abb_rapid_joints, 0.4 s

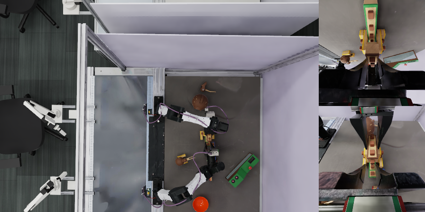R joints 32 118 76 9 -59 -28, 358 68 109, -8 96 -28, 100 7 -3, 31. L joints -15 107 93 -70 13 -109, 359 141 130, 2 -24 -97, 100 7 1, 31. Camera 56 289 2009, -3 2 -100, 100 1 -3
T_ROB_R: MoveAbsJ [31.6,117.5,76.5,8.6,-58.6,-28.0], vmax, fine, tool0;
T_ROB_R: g_MoveTo 31.2;
T_ROB_L: MoveAbsJ [-15.1,107.4,92.8,-69.9,12.7,-109.1], vmax, fine, tool0;
T_ROB_L: g_MoveTo 31.2;

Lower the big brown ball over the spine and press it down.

T_ROB_R: MoveAbsJ [31.6,117.3,77.4,9.5,-58.5,-28.2], vmax, fine, tool0;
T_ROB_R: g_MoveTo 30.7;
T_ROB_L: g_MoveTo 0.0;
